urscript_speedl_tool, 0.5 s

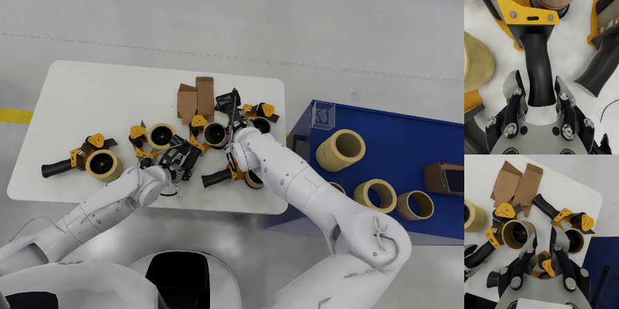R 72 760 395, -14 69 71, 94 -14 32, 24. L -91 896 274, 44 76 48, 82 -12 -57, 54. Camera 934, 7 94 34, 100 -8 0

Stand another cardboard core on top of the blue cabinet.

speedl(in_tool([-0.023, -0.074, 0.043, -0.11, 0.17, -0.45]), a=5) # right
rq_move(202) # right
speedl(in_tool([0.000, 0.000, 0.000, 0.00, 0.00, 0.00]), a=5) # left
rq_move(226) # left
